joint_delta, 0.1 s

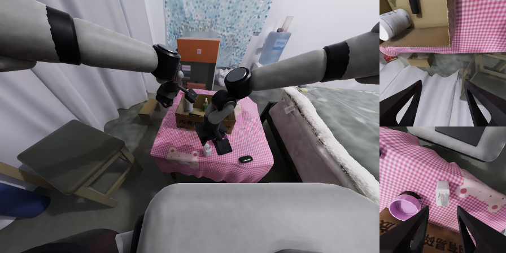R joints -94 37 -92 -111 -24 -38 -58, 342 -13 84, 1 -1 -100, -30 95 -1, 44. L joints -102 47 -92 -111 -1 43 -62, 504 157 180, 36 25 -90, -91 32 -27, 68. Torso joints 160. Base. Camera 65 59 461, 70 1 -72, 0 -100 -1

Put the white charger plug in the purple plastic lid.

R524491487503466519513501 L500500500500500500500501
